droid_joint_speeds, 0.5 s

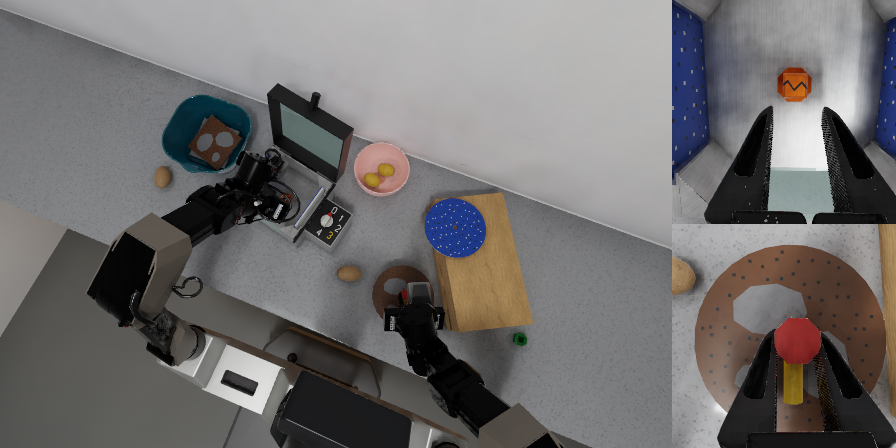R joints 47 100 -41 -13 -21 14, 289 -103 107, 58 26 -77, 41 -91 1, 24. L joints -10 103 -66 19 -4 0, 392 270 125, 47 -10 -88, -20 -98 0, 32. Camera 204 38 907, 22 9 -97, 38 -92 0

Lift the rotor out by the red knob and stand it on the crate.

[0.00, -0.08, -0.08, 0.17, -0.01, 0.02, 1.00, 0.00, 0.00, 0.00, 0.00, 0.00, 0.00, 0.68]
